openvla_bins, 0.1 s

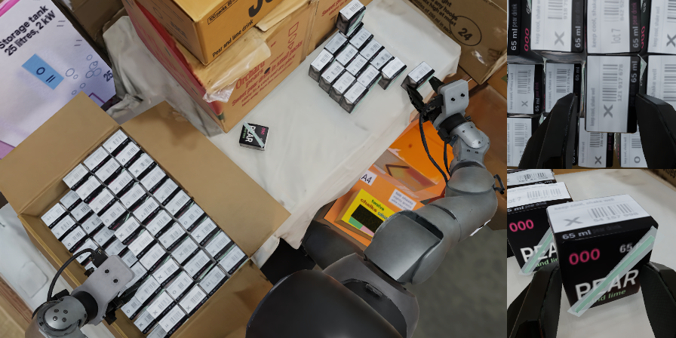R 359 -182 851, -38 -80 46, 92 -40 6, 43. L -224 198 714, 36 -14 92, 70 69 -16, 33. Camera 854, 0 -19 -98

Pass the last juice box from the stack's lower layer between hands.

125 132 113 130 129 126 101 129 124 118 130 127 126 104
